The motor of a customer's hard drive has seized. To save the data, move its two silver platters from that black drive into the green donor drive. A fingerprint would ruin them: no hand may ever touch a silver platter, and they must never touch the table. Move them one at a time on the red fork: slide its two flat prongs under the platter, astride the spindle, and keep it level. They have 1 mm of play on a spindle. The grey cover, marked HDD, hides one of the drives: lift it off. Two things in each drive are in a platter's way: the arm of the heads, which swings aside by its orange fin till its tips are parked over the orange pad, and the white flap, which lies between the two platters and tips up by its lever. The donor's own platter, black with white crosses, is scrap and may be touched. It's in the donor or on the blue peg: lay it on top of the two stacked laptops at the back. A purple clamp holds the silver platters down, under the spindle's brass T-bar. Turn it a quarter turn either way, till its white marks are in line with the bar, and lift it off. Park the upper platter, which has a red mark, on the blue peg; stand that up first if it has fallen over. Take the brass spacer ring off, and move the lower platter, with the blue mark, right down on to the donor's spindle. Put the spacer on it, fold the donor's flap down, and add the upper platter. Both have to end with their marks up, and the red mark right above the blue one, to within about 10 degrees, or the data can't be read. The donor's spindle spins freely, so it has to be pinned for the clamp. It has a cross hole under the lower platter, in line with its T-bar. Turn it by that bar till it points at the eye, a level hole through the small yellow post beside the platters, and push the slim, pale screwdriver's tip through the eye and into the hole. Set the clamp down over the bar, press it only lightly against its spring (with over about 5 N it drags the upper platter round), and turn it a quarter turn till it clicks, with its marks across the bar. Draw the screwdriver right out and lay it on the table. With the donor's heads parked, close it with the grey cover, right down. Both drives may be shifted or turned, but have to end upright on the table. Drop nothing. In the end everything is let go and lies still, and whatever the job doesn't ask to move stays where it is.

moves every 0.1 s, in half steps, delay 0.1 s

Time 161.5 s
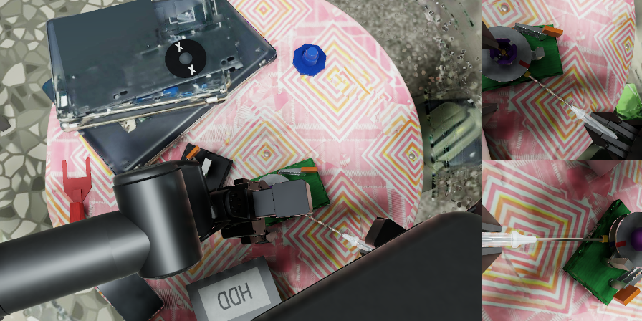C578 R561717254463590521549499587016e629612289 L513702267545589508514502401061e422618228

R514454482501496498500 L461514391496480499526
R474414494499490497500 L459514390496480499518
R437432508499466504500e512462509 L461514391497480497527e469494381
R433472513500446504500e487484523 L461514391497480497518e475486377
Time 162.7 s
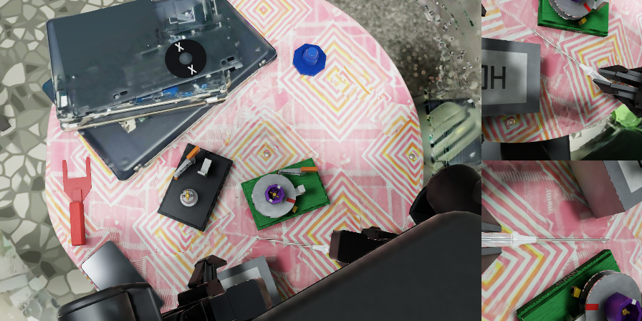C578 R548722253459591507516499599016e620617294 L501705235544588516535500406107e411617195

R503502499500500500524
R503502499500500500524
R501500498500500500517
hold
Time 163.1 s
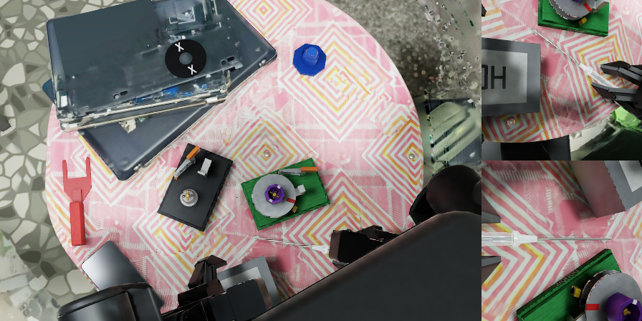C578 R548722253459591508516499599037e620617294 L501705235544588516535500406107e411617195

hold
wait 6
R504466501 L498522499
R506432502 L499544497
R529432526 L501552492
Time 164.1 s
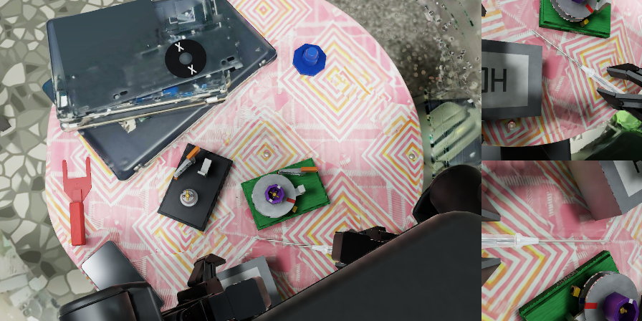C578 R549718253459591507516499599039e623614293 L501708236544588517536501407107e412618196

R552446544 L502550494
R568456552 L501536496
R566456551 L501526496
R540476535 L503512497
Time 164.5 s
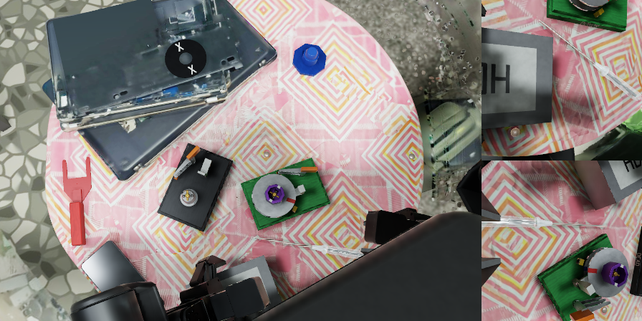C578 R559707260458591506515500599039e636600288 L500717235544588517536500407107e414621197

R511492515 L501504496
R497498503 L503500497500500500478
L503500497500500500478
L503500497501500498483
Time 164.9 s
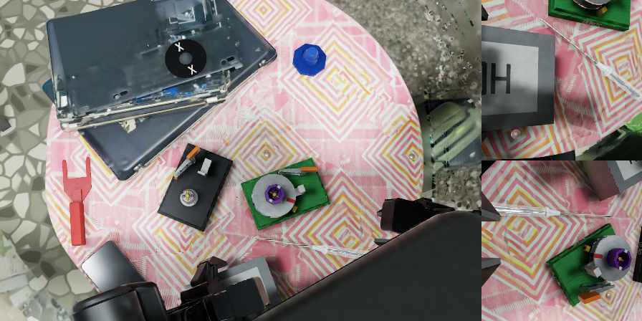C578 R563705263459591507516499599039e641594283 L500718235543588517536500407099e414621197

L503500497501500498491
L501500496500500500490
L501500498498500499490
hold
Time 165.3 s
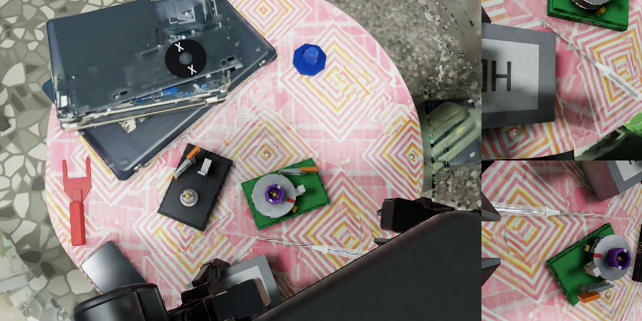C578 R563705263459591508516499599039e641594283 L501718235544588517536501407095e414621197

hold
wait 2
L506470511
L514440525
L532426566504502500490
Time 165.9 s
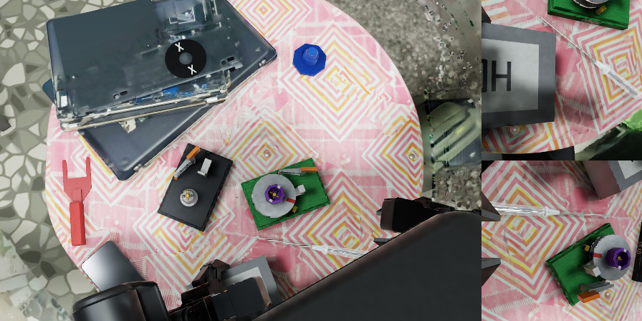C578 R563705263459591508516499599039e641594283 L501715235544589515536498407095e414621198

L546428591504504500490
L554426604507504498490
L550426605507502498490
L529454565
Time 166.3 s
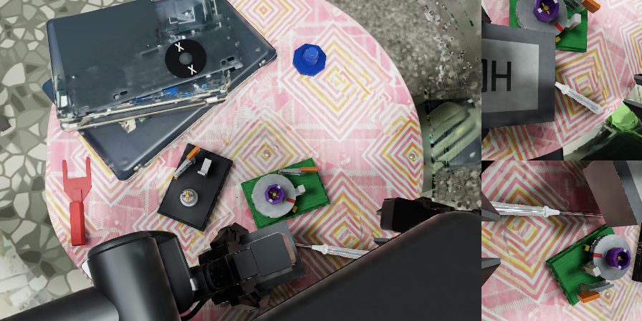C578 R563705263459591508516499599039e641594283 L510701251544589514534498406095e417623210

L507484531e510510508
Le504508495
hold
hold
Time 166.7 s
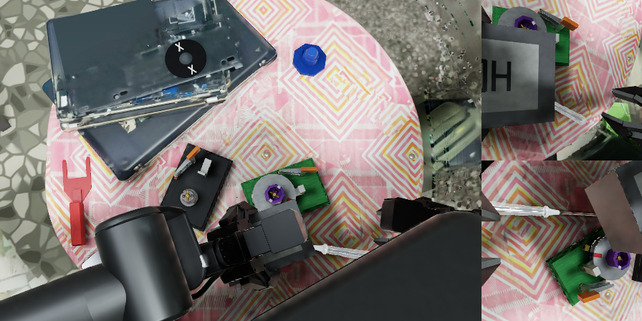C578 R563705263459591508516499599039e641594283 L512697257544588516534500406095e420625215

hold
L516500532
L530502561
L539500577
L536500578
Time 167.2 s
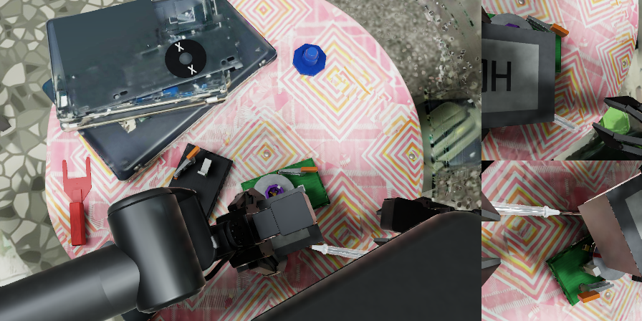C578 R563705263459591508516499599039e641594283 L516698264544588516534500406095e424627221

L536500574
L533502571
L523502552
L514498535
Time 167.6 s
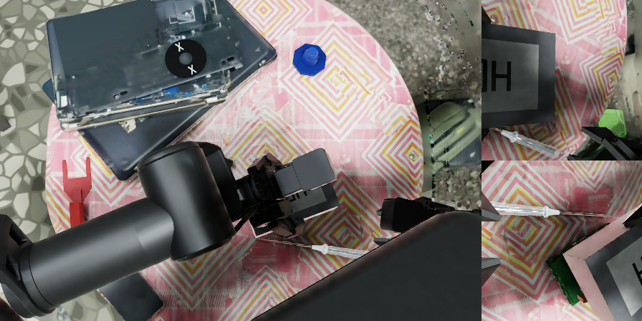C578 R563705263459591508516499599039e641594283 L523699278544588516534500406095e433628231

L506498517
L503496510
L500498504
L501498503
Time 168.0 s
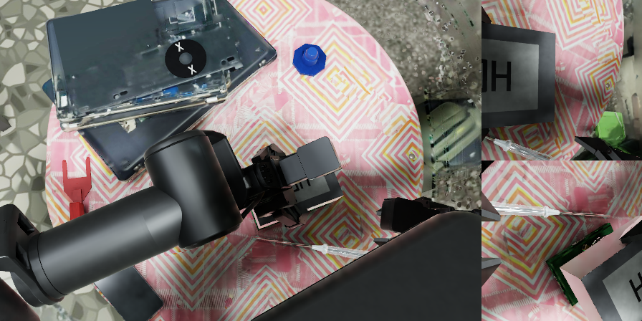C578 R563705263459591508516499599039e641594283 L524699281544588516534500406095e435628233

L501498503
L501498503
L501498503
L501498503
hold
L501508503
L501518503
L499530497
L500536496
L500540494
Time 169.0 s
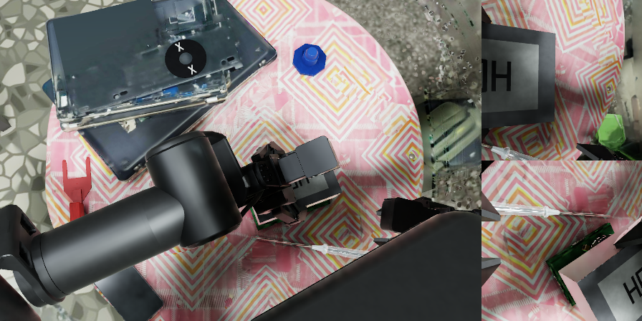C578 R563705263459591508516499599039e641594283 L524702282544588517534501406095e435629233

L500542494
L500540494
L500540494
L502532494
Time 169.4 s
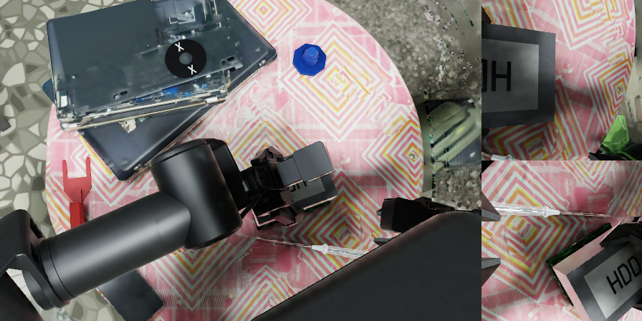C578 R563705263459591508516499599039e641594283 L524709283544588517534501406095e436631232

L501526492
L495528490
L498518495
L501510496
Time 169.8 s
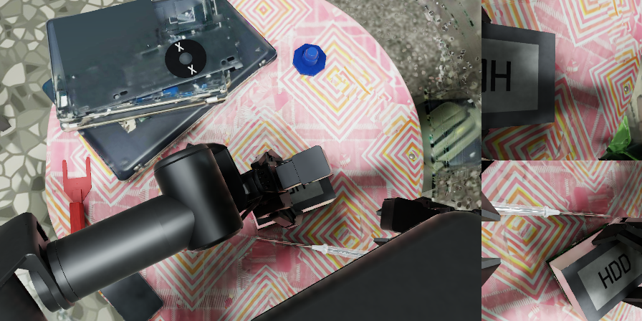C578 R563705263459591508516499599039e641594283 L524714282544588517534501406096e437632232

L500508496
L499504497
L499504497
L499504497
L499504497
L499504497
L499504497
L499504497
L499504497
L499504497
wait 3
L499502497499500502514
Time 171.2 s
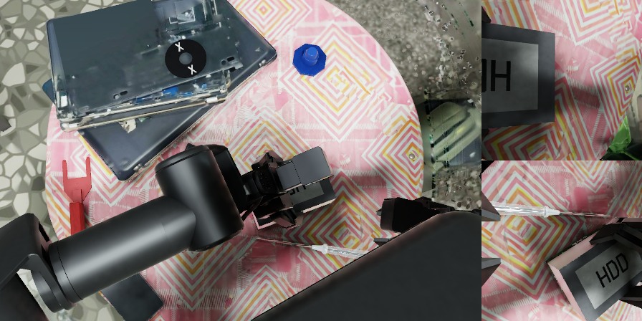C578 R563705263459591508516499599039e641594283 L525715282544588517534501406096e438632232

L499502497499500502512
L500498500500500500510
L501496503
hold
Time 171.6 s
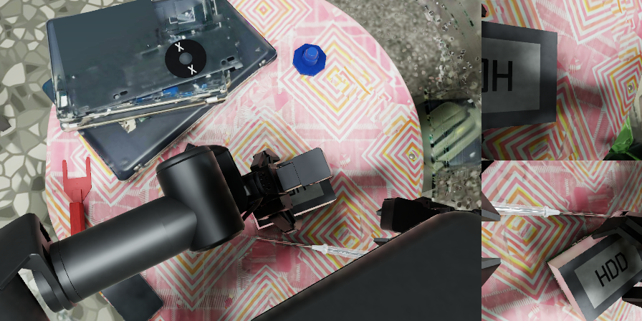C578 R563705263459591508516499599039e641594283 L524715281544588516534501406107e438632232

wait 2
L501470503
L502444501
L490430503
L480432497
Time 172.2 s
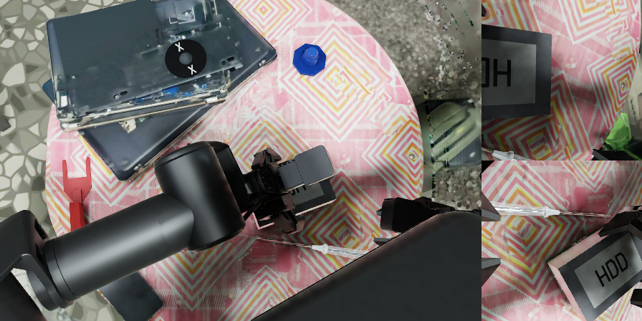C578 R563705263459591508516499599039e641594283 L524709280544589515534500406107e436630232

L445450481
L419464466
L403474458
L408474456
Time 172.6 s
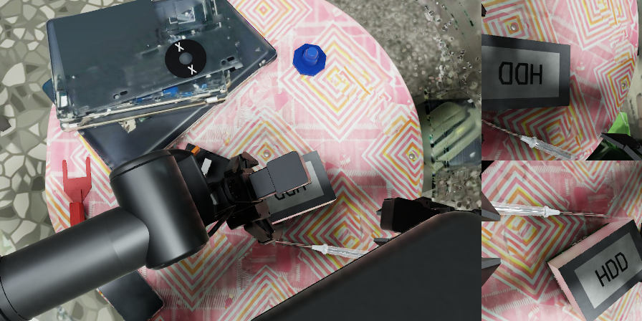C578 R563705263459591508516499599039e641594283 L512700275544588516534500406107e425624225

L408476456e436456415
L408476454e444454407
L449484472
L484494492
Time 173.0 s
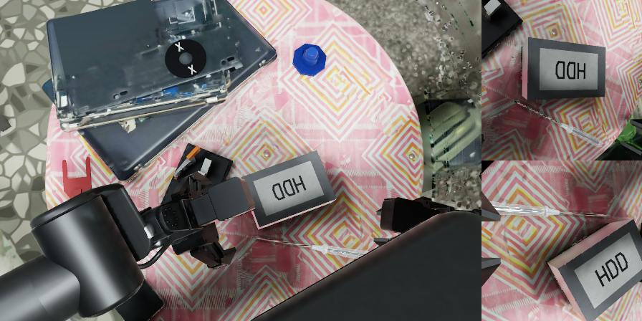C578 R563705263459591508516499599039e641594283 L494696267544588516534500406107e413615210

L504496500
hold
hold
hold
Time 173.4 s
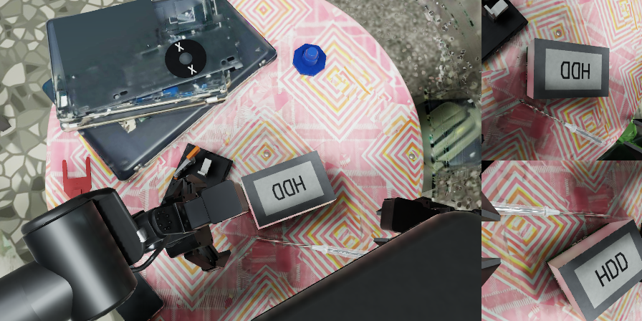C578 R563705263459591508516499599039e641594283 L493695266544588516534500406107e412614208

hold
hold
hold
hold
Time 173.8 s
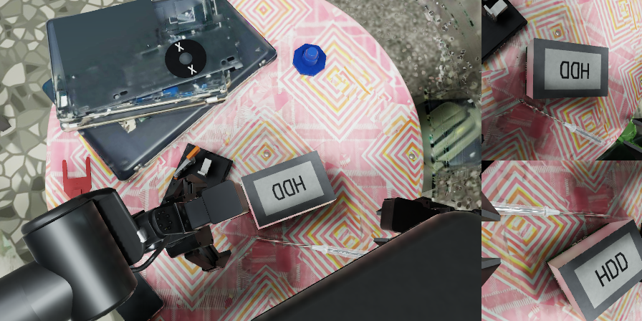C578 R563705263459591508516499599039e641594283 L493695266544588517534501406107e412614208

hold
hold
hold
hold
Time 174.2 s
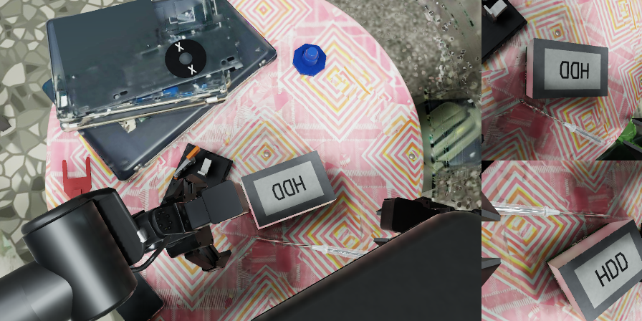C578 R563705263459591508516499599039e641594283 L493695266544588516534501406107e412614208

hold
hold
hold
hold
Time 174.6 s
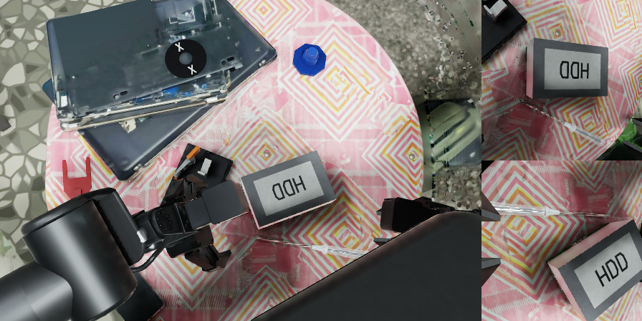C578 R563705263459591508516499599039e641594283 L493695266544588516534501406107e412614208

done
